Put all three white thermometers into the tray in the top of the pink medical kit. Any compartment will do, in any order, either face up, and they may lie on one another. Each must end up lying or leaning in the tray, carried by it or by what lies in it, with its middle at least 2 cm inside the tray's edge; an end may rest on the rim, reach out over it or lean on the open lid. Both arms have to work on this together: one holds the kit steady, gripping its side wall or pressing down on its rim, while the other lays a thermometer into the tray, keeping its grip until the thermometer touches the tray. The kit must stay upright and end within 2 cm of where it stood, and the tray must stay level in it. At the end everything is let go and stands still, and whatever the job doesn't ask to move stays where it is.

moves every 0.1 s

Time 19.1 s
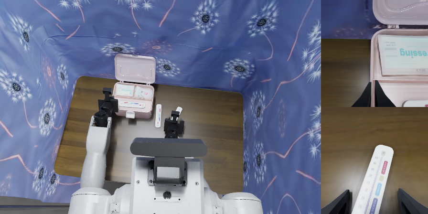C569 R517850369514563577599499483061e554802229 L431820390509560580599499489004e422799238

R498505503
R498502504e494500501
R499501503500500500460e494500500
R497502501500500501460
R499501501500500501475
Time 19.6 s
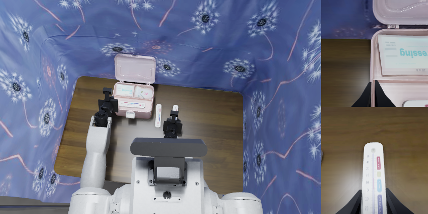C569 R516850370513562578599500484030e552802229 L431820390509560580599499489004e422799238

R500501500500500500492
R500501500500500500492
R500500501500500500492
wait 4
R500491500
R500490500e507500502 Le500500501
R500483500
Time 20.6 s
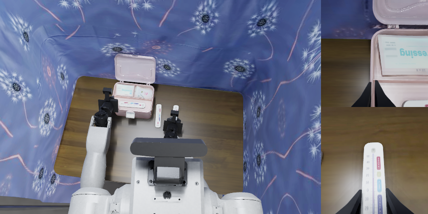C569 R516848369513563577599499483030e553802229 L431820390509560580599499489004e422799238

R501469502502500500490
R500455503504500500490
R498451502505500500490
R499471500e504500499 Le501500500
R499473499503500500490
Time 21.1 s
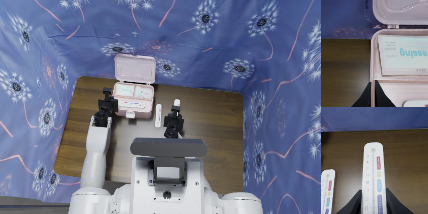C569 R517831370514559579599499483030e554802229 L431820390509560580599499489004e422799238

R498465499503499500490
R500469501503500500490e503500500 Le500500501
R499468501504500500490e495500497
R498482499e502500500 Le500500501
R498470500503500501490
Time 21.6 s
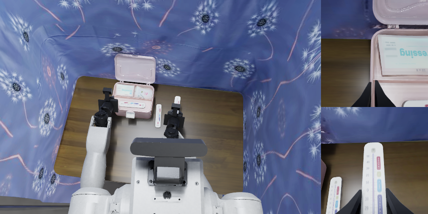C569 R517819370514556581599499483030e555802228 L431820390509560580599499489004e422799238

R498461500504500500490
R499469502504500500490
R499485502
R499498500
R499498500
R499497500
R499498500
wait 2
R498499501e500500501
R495498504501498500490e500500503
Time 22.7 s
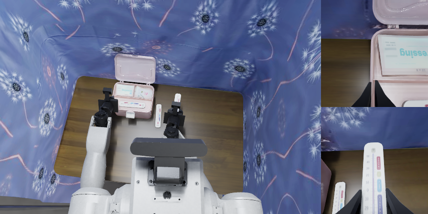C569 R517811370515554583599499483030e555802229 L431820390509560580599499489004e422799238

R490496508502495501490e500501505
R486494514504492501490e500501509
R482494517505491501490e499501512
R478493519505489500490e499501515
R475491521505487500490e499501518
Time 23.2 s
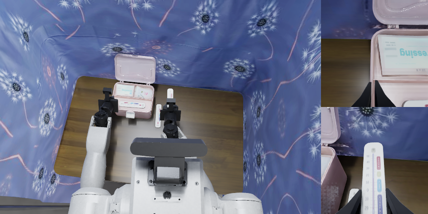C569 R509809376501549587600501498030e555802233 L431820390509560580599499489004e422799238

R471490522506485501490e498501520
R468490521506484500490e497501521
R465491520506483500490e497501523
R463491518505481499490e497500525
R462491516505480499490e497500526
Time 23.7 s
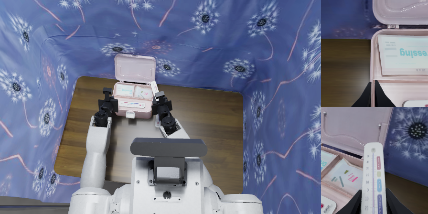C569 R490806386470541586594500533030e555803244 L431820390509560580599499489004e422799238

R463492514504479498490e497499526
R463495510503478497490e497498527
R465497507503478497490e497498527
R468499504502478496490e497497527
R471501501501479495490e497496527
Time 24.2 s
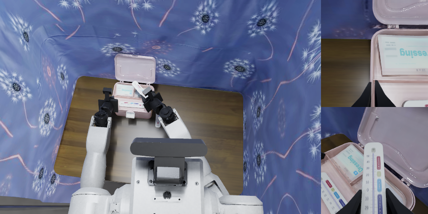C569 R472806389440541568573494568030e554802256 L431820390509560580599499489004e422799238

R474502499500479495490e497496527
R477503497499479495490e497495527
R482504496498480494490e497495526
R486505495497481493490e497494525
R489505494497483494490e497494524
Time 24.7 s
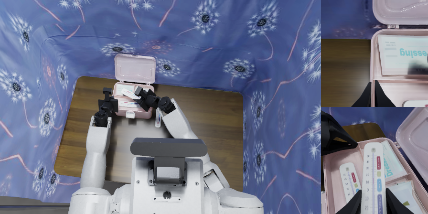C569 R462810385424551540542493590030e553800268 L431820390509560580599499489004e422799238

R492505494497484494490e497494522
R496505493496485494490e497494520
R498504494496487494490e497494518
R500503495497489494490e498495516
R500502496497491495490e498495514
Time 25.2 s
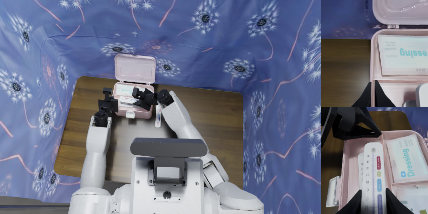C569 R460813381423561518520497598030e553797276 L431820390509560580599499489004e422799238

R500501496497493497490e498496511
R501500498498495498490e498497508
R500500499500497498490e499498505
Re499499503
R499498501
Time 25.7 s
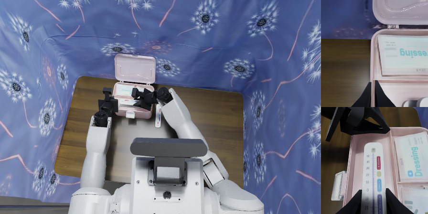C569 R461814379424565510513500599030e552796279 L431820390509560580599499489004e422799238

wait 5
R499503500
R499506500
R500506500
R500506499499499500490
R500508499
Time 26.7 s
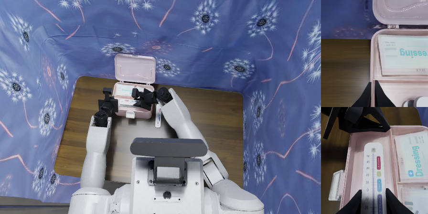C569 R461816379424565509512500599030e552796279 L431820390509560580599499489004e422799238

R500507500
R499505500
R499506499
R499506499
R500506499
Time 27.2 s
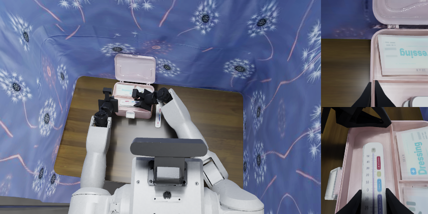C569 R461819380424565508511500599030e552796279 L431820390509560580599499489004e422799238

R499506499e505500501
R499506499e505500501
R501507499
R504507501
R504509501
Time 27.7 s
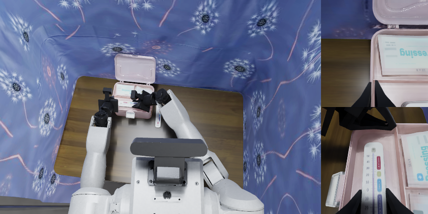C569 R458820378423563507510500600030e552796280 L431820390509560580599499489004e422799238

R500500500500500500490
R500500500
hold
R502502500
R502502500500500500514
R502502501500500500509
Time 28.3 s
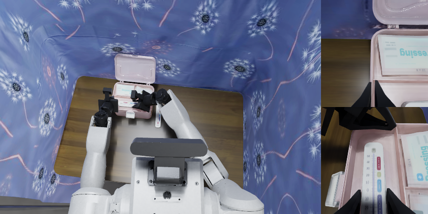C569 R458820378423563507509500600036e552796280 L431820390509560580599499489004e422799238

R501502500500500500505
hold
hold
hold
R500493500
R500485500
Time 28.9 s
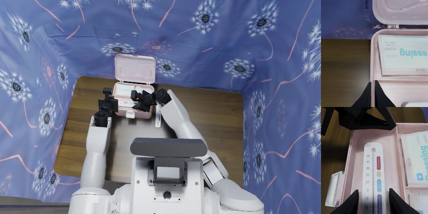C569 R458819378423563507510500600038e552796280 L431820390509560580599499489004e422799238

R505474500500500503520
R510466500501500506520
R509478502501501504511
R505495500
R499504496
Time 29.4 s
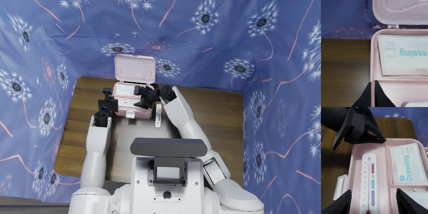C569 R462808380420559509511499599057e554796280 L431820390509560580599499489004e422799238

R499503497
R499501498
hold
R500501499e500500499
R499500501500502501500e501501498
R499499503501504502500e503502495
R498498504503507503500e504503492
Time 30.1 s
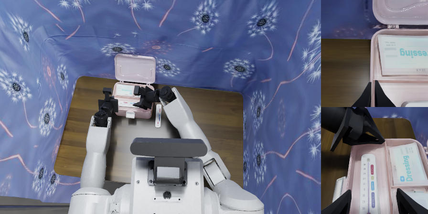C569 R461808381419558513515498599057e555797278 L431820390509560580599499489004e422799238

R499497504503508504500e506504489
R500497503503510505500e507504487
R502497505503512505500e508505485
R504497504503514505500e509505484
R506497504503515505500e510505482
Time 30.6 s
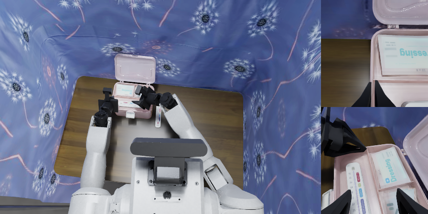C569 R461806384420550533534494594057e557798273 L431820390509560580599499489004e422799238

R509497502502516505500e511505481
R512498502501517505500e511505480
R515499501501518505500e511504479
R518501499500518504500e512504478
R520503495499518503500e512503477
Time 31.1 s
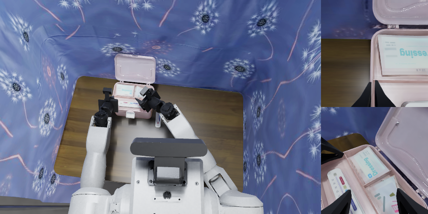C569 R469804386432541561566496575057e563801262 L431820390509560580599499489004e422799238

R523504494498519503500e512503477
R525505491497519502500e512502477
R527507489496518501500e512502478
R527508486496517500500e512501478
R528510484496517500500e511500478
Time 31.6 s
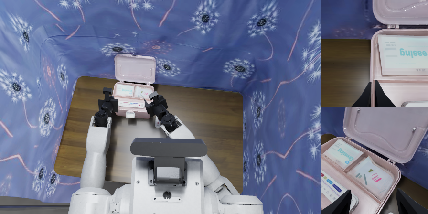C569 R483806382456543579588501548057e568802251 L431820390509560580599499489004e422799238

R527511482495516499500e511500479
R526511481494514498500e510500481
R524509481495513498500e509499483
R522508481495512498500e509499484
R519509481495509498500e508499486
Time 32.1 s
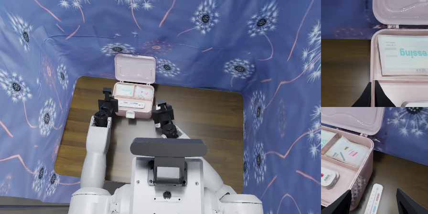C569 R495811373478551583597501525057e572801243 L431820390509560580599499489004e422799238

R516507483496508498500e507499488
R514505487497507498500e506499490
R509504489497504499500e504499493
R506502493e503499496
R503501497e502500498
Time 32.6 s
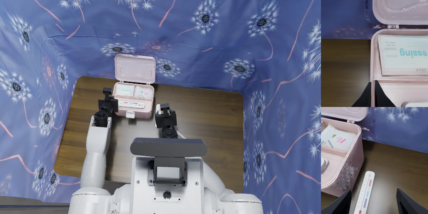C569 R500813368486556582599500517057e573801239 L431820390509560580599499489004e422799238

hold
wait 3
R496514500
R492529499
R494525499
R493523499
